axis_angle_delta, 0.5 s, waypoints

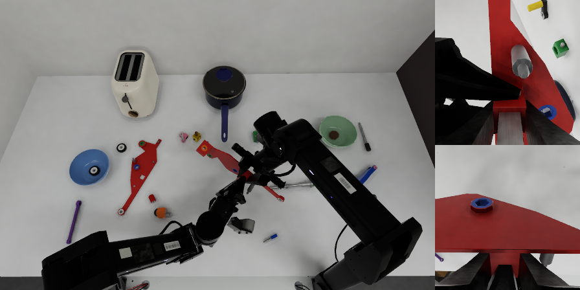R 281 -67 139, -12 48 -87, -54 -76 -35, 22. L 275 -60 138, 84 -54 -12, 9 36 -93, 22. Camera 56 -1 805, 44 1 -90, 0 -100 -1

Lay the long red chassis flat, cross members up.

right position: 0.0 0.0 0.0; rotation: 0.79 0.42 -0.44 0.2; gripper: 3.7
left position: 0.0 0.0 0.0; rotation: -0.16 0.13 -0.98 0.1; gripper: 0.0
